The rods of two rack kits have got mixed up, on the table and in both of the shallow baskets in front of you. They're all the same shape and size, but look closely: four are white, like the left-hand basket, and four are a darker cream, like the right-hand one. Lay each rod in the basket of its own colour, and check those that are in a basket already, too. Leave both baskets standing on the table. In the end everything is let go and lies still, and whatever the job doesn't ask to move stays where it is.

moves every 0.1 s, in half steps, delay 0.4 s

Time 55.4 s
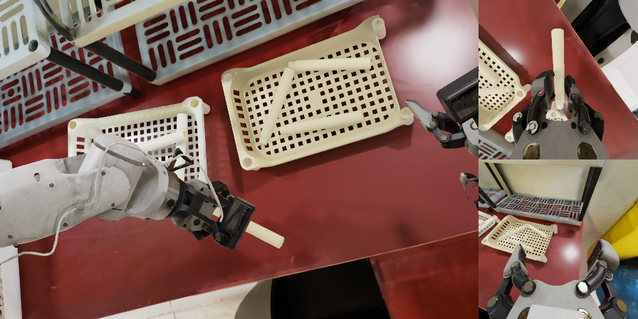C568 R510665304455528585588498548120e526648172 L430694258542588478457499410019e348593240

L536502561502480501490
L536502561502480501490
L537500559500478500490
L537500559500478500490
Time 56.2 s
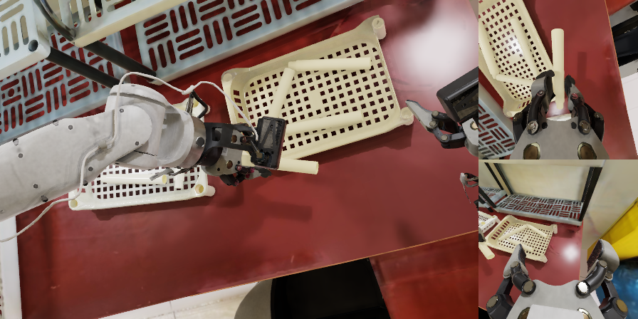C568 R510665304455528585588498548120e526648172 L444692282546588493486499401019e361596246

L541504558499478498490
L539506558501478498490
L529518548502478501490
L523530540500478500490
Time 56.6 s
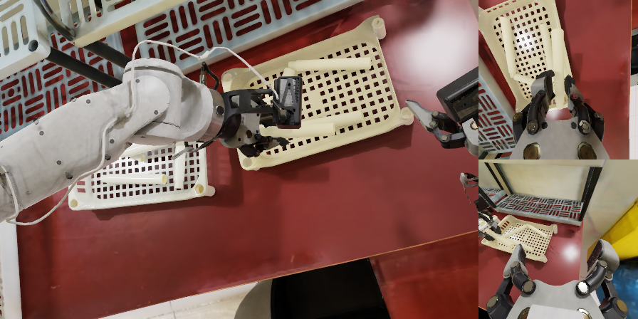C568 R510665304455528585588498548120e526648172 L451692294546589500501499400019e369600248

L516536524498478499490
L510536516500478500490
L504532507500480500490
L503528503500480500490
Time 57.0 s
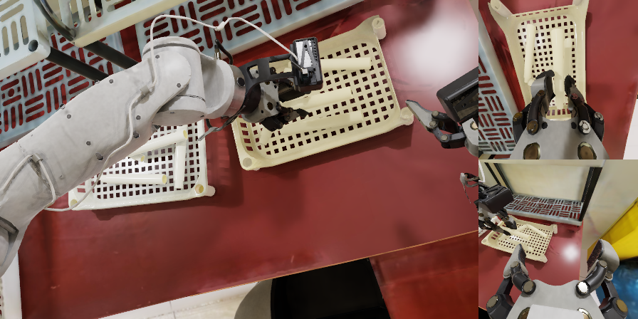C568 R510665304455528585588498548120e526648172 L458696305546588507516500401019e378605249

L502522501500486500490
L505518497498492499490
L504516499e504520493
L500516500e502520492
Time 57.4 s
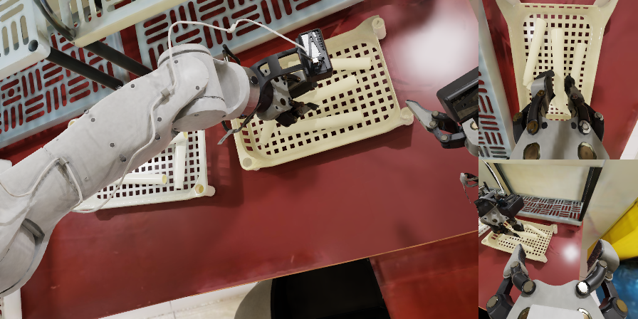C568 R510665304455528585588498548120e526648172 L459702307544589515531500405019e382609247

L503514497
L502512499
L502508501
L500510500
